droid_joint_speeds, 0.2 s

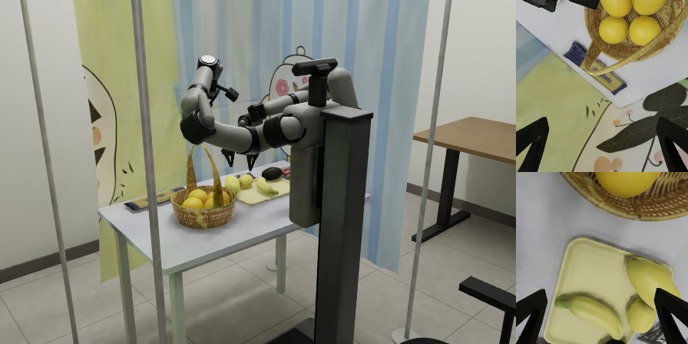R joints -68 29 -76 -117 -7 59 -71, 373 17 166, -1 2 -100, 95 33 0, 89. L joints 25 106 94 -133 36 -4 -98, 360 190 421, 33 -1 -95, -64 73 -23, 89. Camera -1107 1167 826, 72 -60 -34, -64 -77 0

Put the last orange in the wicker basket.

[0.00, -0.01, -0.01, 0.02, 0.00, -0.01, 0.00, 0.00, 0.00, 0.00, 0.00, 0.00, 0.00, 0.00, 0.00, 0.01]
